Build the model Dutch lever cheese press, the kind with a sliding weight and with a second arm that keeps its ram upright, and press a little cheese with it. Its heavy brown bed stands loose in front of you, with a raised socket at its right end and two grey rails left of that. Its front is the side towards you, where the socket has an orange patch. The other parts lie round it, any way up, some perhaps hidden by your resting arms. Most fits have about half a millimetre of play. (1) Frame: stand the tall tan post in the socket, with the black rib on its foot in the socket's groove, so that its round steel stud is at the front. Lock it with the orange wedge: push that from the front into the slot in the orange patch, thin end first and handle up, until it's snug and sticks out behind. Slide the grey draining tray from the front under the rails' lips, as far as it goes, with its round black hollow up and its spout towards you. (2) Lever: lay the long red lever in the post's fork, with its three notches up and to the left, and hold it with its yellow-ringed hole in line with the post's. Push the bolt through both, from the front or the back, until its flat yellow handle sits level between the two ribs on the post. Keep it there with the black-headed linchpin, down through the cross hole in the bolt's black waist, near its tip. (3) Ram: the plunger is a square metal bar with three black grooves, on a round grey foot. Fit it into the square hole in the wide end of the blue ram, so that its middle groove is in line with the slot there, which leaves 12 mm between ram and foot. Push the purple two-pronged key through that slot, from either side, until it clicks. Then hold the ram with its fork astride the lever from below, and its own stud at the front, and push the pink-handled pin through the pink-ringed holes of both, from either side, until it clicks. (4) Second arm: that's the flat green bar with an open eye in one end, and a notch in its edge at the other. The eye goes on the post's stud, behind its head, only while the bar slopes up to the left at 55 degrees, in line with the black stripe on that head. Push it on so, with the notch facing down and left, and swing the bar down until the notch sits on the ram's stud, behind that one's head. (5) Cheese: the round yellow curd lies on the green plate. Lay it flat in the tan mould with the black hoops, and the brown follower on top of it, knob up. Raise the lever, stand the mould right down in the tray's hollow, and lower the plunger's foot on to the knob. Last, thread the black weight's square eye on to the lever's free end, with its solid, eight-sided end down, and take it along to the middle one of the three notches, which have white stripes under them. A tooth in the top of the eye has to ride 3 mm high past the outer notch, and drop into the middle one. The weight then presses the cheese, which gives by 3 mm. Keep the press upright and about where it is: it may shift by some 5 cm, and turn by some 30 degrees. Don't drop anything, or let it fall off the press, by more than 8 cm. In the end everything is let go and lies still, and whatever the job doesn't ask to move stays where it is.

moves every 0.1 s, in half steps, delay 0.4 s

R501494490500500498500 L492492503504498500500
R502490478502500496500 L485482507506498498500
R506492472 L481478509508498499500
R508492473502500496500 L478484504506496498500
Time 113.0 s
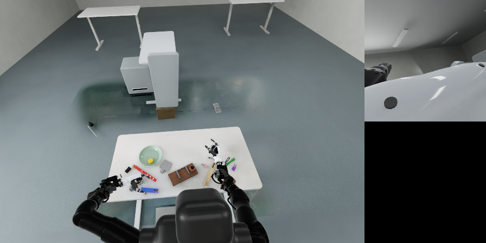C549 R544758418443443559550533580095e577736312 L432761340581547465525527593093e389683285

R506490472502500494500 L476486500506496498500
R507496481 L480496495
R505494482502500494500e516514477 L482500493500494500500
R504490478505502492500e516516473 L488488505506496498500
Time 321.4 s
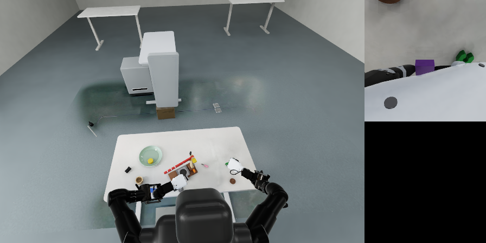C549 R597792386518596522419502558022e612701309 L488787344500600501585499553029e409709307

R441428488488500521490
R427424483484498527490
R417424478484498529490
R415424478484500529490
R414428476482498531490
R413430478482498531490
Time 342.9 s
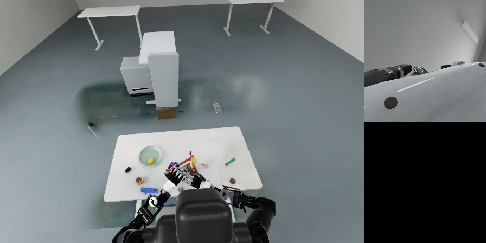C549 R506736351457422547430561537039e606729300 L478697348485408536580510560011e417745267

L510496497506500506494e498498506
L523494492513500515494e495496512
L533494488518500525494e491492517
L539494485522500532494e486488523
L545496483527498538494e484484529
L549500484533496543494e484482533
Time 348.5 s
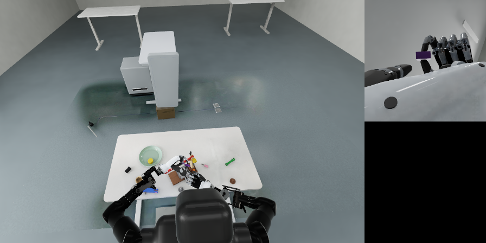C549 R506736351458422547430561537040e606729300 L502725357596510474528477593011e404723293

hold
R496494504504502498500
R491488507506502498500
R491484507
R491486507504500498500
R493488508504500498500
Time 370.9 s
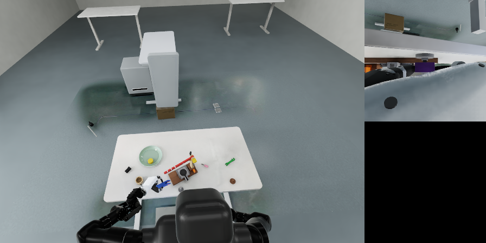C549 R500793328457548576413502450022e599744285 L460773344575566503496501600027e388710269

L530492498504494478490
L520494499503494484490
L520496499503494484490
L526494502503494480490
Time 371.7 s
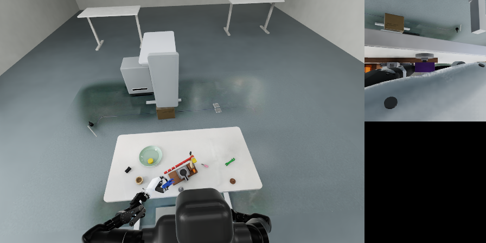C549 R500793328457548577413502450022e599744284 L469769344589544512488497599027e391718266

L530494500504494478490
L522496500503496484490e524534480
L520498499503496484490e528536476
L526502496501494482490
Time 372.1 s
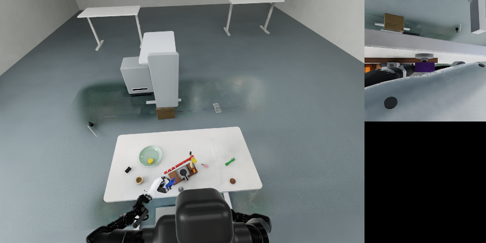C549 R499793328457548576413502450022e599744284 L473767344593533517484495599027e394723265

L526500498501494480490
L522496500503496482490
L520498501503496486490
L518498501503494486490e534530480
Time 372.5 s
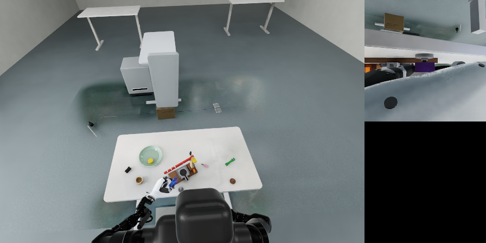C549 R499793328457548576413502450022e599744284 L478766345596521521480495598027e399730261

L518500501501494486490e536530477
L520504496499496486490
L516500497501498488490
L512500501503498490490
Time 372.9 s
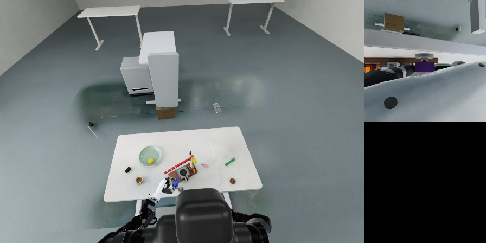C549 R499793328457548576413502450022e599744284 L482765345597509524476494597027e404735260

Re499504490 L510500501503498492490
Re499504488 L508502501500498494490e523516488
L508504503500496494490e523516486
L512508497499498492490
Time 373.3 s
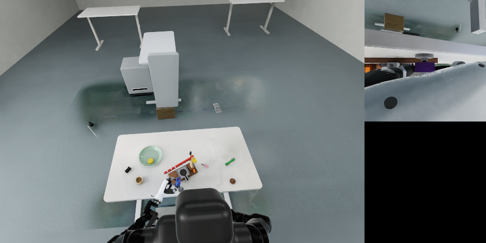C549 R499793328457548576413502450022e599744284 L485765344597501526474495596027e409740257

L510504499500498494490
L508504501500498494490
L508504499500498494490
L508506499500498494490
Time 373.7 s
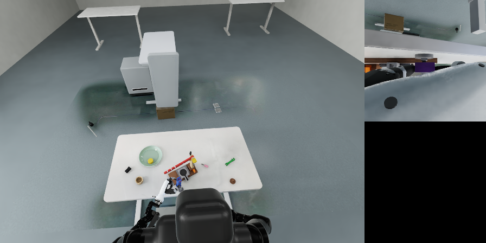C549 R499793328457548576413502450022e599745283 L486766345596497528472495596027e413742255

L510506501500498494490e525512490
L510506501500498494490e527514490
L512504497501498492490
L508504499501498492490
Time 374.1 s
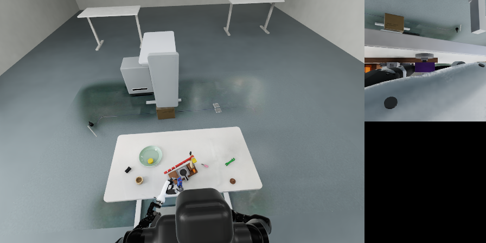C549 R500793328457548577413502450022e599745282 L488766345596493529471496596027e415744255

L504502500
hold
hold
hold
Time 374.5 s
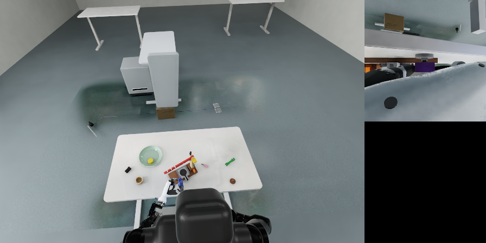C549 R499793328457548576413502450022e599745282 L489767345595489530470496595027e419746253

L500506500502500500490
L498510500
L496510500502498502490
L496506500
L498508500
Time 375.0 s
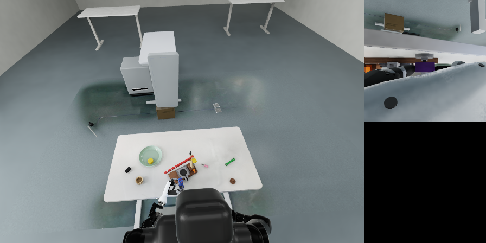C549 R499793328457548576413502450022e599745282 L490768344595487530469496595027e421746253

L498508500
L498508500
L500508500
L500508500
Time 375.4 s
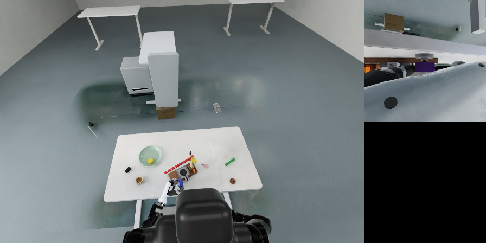C549 R499793328457548576413502450022e599745282 L489770344594488531469495595027e421747253

L500506502
L500506502
L502504502
L502506502
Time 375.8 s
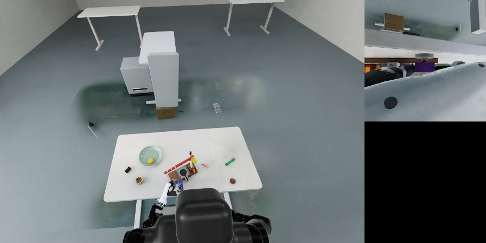C549 R499793328457548576413502450022e599745282 L489772344594488531468495595027e422747253

L500506502
L500506500
hold
hold
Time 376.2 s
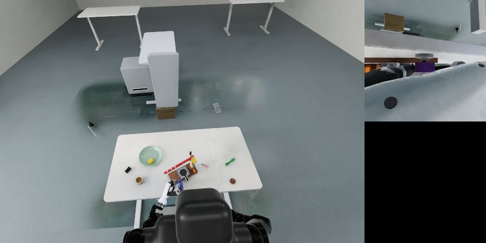C549 R499793328457548576413502450022e599745282 L489773344594488531468495595027e423747254

hold
hold
L502504502
L500510502
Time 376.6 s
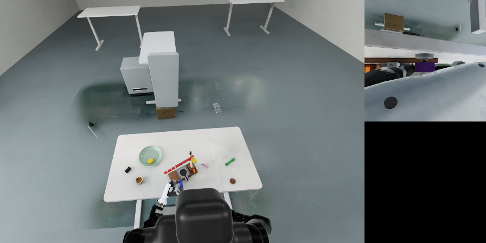C549 R499793328457548576413502450022e599745282 L489774344594488531468495595027e423748254

L500510502
L500506500
L500506500
L500508500
L500508502
L500508502
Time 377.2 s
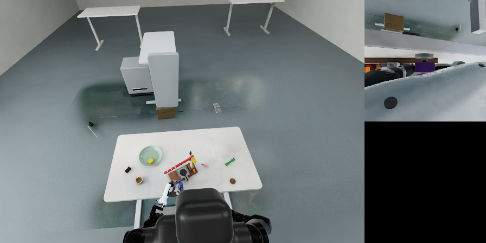C549 R499793328457548576413502450022e599745282 L489776344594488531468495595027e424748255

L500506502
L500504500
L500506500
L500508502
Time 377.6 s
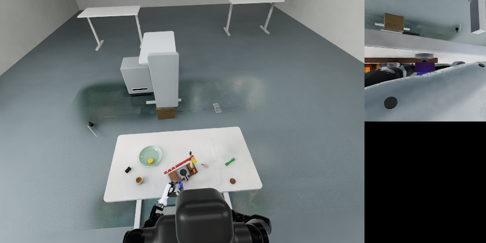C549 R499793328457548576413502450022e599745282 L489777344594488531469495595027e425748255

L500508502
L500504502
L500506500
L500506500
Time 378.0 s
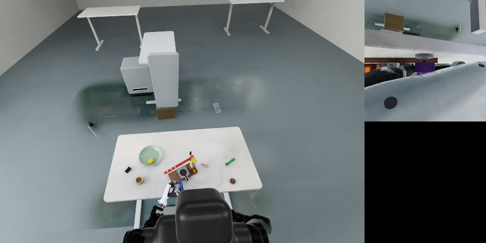C549 R499793328457548576413502450022e599745282 L489779344594488531469495595027e426749255

L500504500
hold
hold
hold
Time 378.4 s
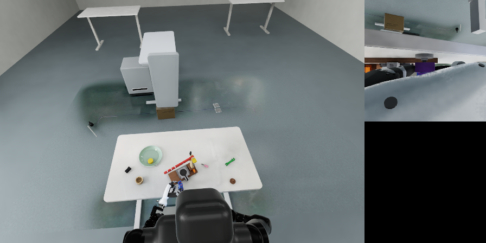C549 R499793328457548576413502450022e599745282 L489780344594488531469495595027e426749256

R498498506504498502490
R493498514508498505490
R491498517508500505490
R489496515508500505490
R491496509506500502490
R493498508
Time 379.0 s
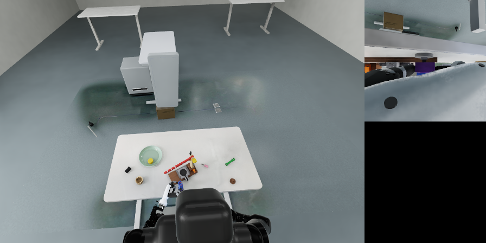C549 R499793328456546577414502450022e598745283 L489780344594488531468495595027e427749256

R495498508
R495498510
R495500510
R495500512
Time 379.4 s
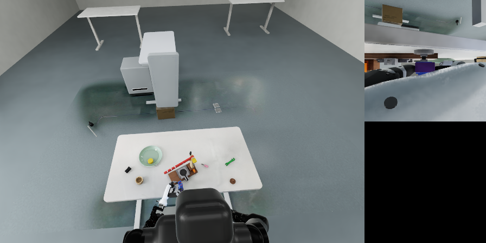C549 R498792331455542579414502450022e596746284 L489780344594488531468495595027e427749256

R495498512
R497496508e494504494
R500498504e497504492
hold
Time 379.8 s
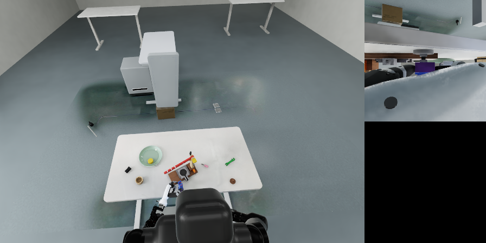C549 R497792332455542579414502450022e595747284 L489780344594488531468495595027e427749256

hold
hold
hold
hold
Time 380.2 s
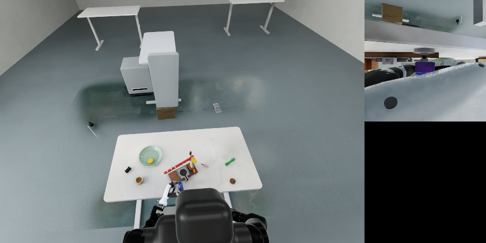C549 R496792333455542579414502450022e594747284 L489780344594488531468495595027e427749256

R498498506498500500490
R495498510
R493496514496498502490
R493498514
R497498512
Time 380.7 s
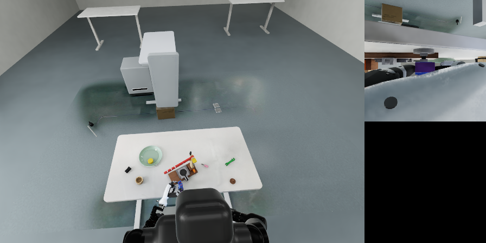C549 R496792333455542579414502450022e594747284 L489780344594488531468495595027e427749256

R499498508 L506500496
R499498508 L506500496
R501498508 L506500496
R501498508 L506500496
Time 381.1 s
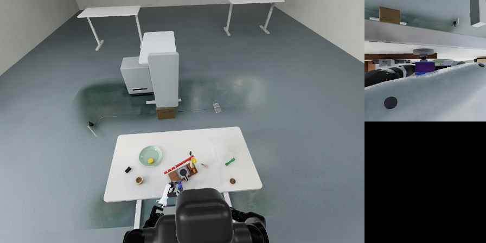C549 R495792334454544577414500448022e593747285 L488780345594488532467495594027e427749256

R502498506 L506500496
R502498506 L504500496
R501498508 L504500496
R501498508 L504500496
R502498506 L504500496
R502498506 L504500496
R501498508 L504500496
R502498506 L504500496
R504498500 L504500496
R504498494 L504500496
R505498492 L504500498
R505500490
R505500488
R505500484498498500490
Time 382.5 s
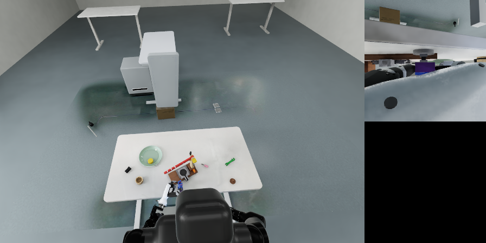C549 R495792334454544577414500449022e593747285 L488780345594488531468495595027e427749256

R503500488 L496500502
R500502494 L496500502
hold
hold
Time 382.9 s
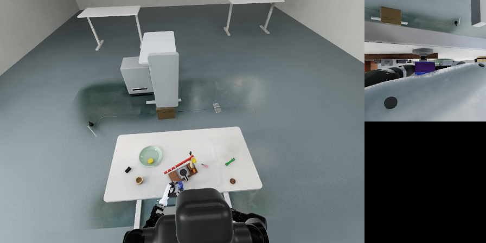C549 R496792333454544578414500449022e594747284 L489780344595488530469495595027e427749256

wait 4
R504502498499500508490
R506502498499502514490
R502504502499502508490
R496502506
R493498508
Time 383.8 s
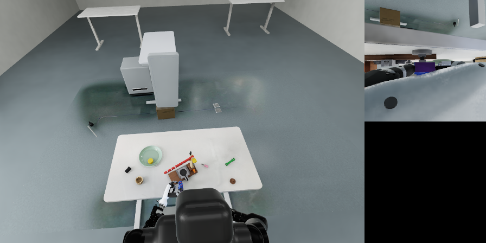C549 R497792332454544577414500448022e595747284 L489780344594488531469495595027e427749256

R493496510
R493496512
R495496512
R497498508e492506493
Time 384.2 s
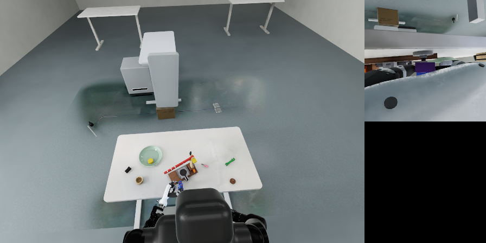C549 R497793332452542577414494449022e594748283 L489780344594488531469495595027e427749256

R498498506e495504492
hold
hold
hold
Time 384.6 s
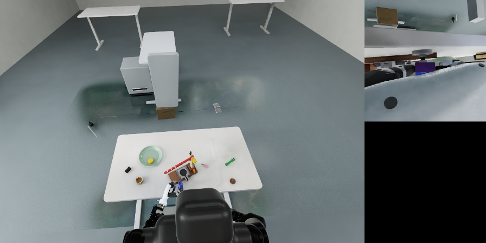C549 R496792333452542577414494449022e593748284 L489780344594488531468495595027e427749256

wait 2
R498500506
R495498510498500502490
R493498512
R493498516
R497498514 L504500498
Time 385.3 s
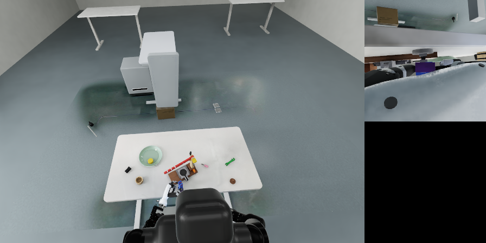C549 R496792334452542577414494449022e592748284 L489780344594488531468495595027e427749256

R499498510 L506500496
R501498508 L506500496
R501498508 L506500496
R501498510 L506500496
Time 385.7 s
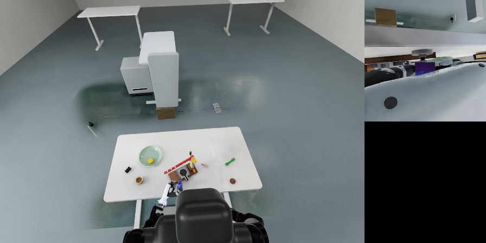C549 R495792335451542576415493448022e591749284 L488780345594488532467494594027e426749256

R501498510 L506500496
R501498508 L506500496
R501498508 L506500494
R501498508 L506500494
R501498508 L506500496
R501498508 L506502496
R503498508 L506502494
R503496508 L506500496
R504498502 L506500496
R506498496 L506502496
R507500492500500500490 L504502496
R505500490
R503500488
R503500486 L496500502
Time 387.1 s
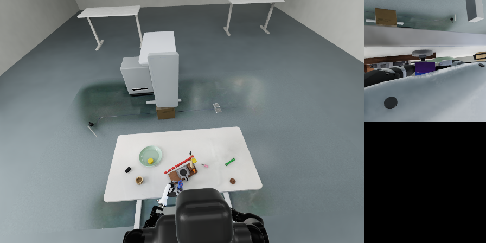C549 R495793334451542576414493449022e591749284 L488780345594488531468494595027e426749256

R501500490 L496498504
R500500494 L496498504
R500500496 L496498504
R500500496 L496498504
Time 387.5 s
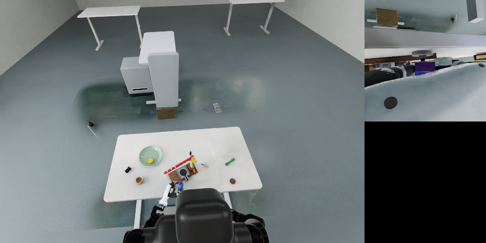C549 R496793333451542576414493449022e592748283 L489780344595488530469495595027e427749256

L498498502
hold
hold
hold
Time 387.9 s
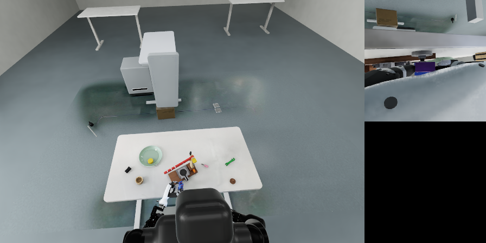C549 R496793332451542576414493449022e592748283 L489780344594488530469495595027e427749256

hold
R502502498501500508490
R506502498503500516490
R502506504501500510490
R496504506
R494500506
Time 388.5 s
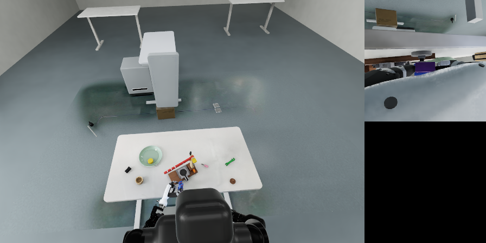C549 R496793332450541576415492449022e592749282 L489780344594488531469495595027e427749256

R495500508
R495500508
R495500510
R496500506
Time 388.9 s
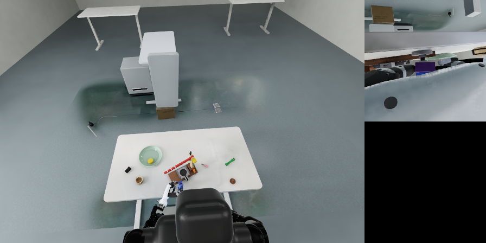C549 R497793332448538576415488448022e590750280 L489780344594488531469495595027e427749256

hold
Re503496508
Re503496508
R496498506498500500490
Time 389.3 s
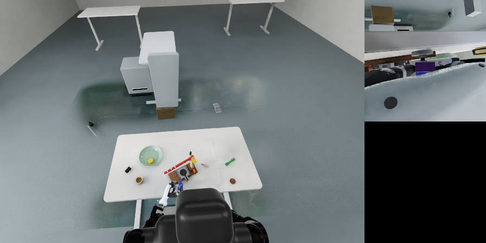C549 R496793334448538576415488448022e588751280 L489780344594488531468495595026e427749256

R493498510
R493498514498498498490
R493496516 L504500498
R497496512 L506500496
R499498510e503496514 L504500496
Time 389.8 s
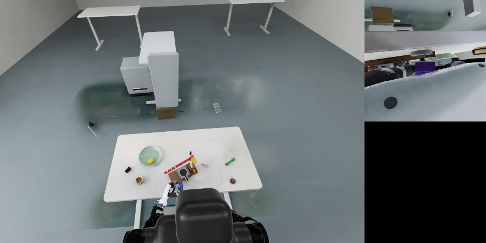C549 R495793334448539576415488448022e588751280 L488780344594488531468495595026e427749256

R499498508e503496514 L504500496
R501498508 L506500496
R503498508 L506500496
R501498508 L504502496
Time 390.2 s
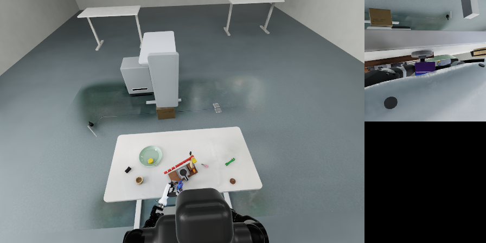C549 R494793335447541575416487447022e587751282 L488780345594488532468494594026e426749256

R501498508 L504502496
R501498508 L504500496
R501498508 L504500496
R501498508 L504502496
R501498508 L504502496
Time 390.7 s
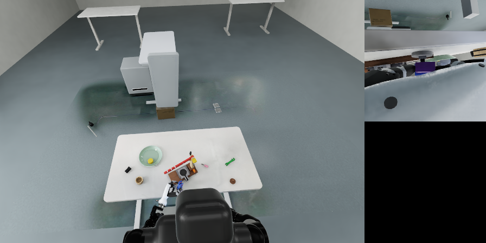C549 R494793335447540575416488447022e587751283 L488780345594488532468494594026e426749256

R501498508 L504500496
R501498508 L504500496
R504498500 L504502496
R504498494 L504502496
R505500492 L504502496
R505500490498500500490
R503502486
R503502484
R501502488e508494507 L498500502
